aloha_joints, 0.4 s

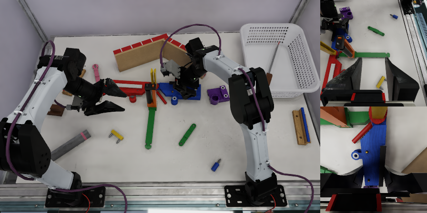R joints 22 128 100 -48 -28 -60, 414 -84 21, 3 51 -86, 100 -7 -1, 58. L joints -7 89 77 -76 39 -94, 255 137 203, -5 -64 -77, -100 8 0, 50. Camera -177 -14 929, 50 3 -87, 0 -100 -3
[-0.130, 1.550, 1.345, -1.329, 0.689, -1.637, 0.56, 0.378, 2.228, 1.741, -0.841, -0.480, -1.054, 0.65]

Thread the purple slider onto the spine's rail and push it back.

[-0.130, 1.550, 1.345, -1.329, 0.689, -1.637, 0.57, 0.393, 2.214, 1.725, -0.837, -0.451, -1.024, 0.18]
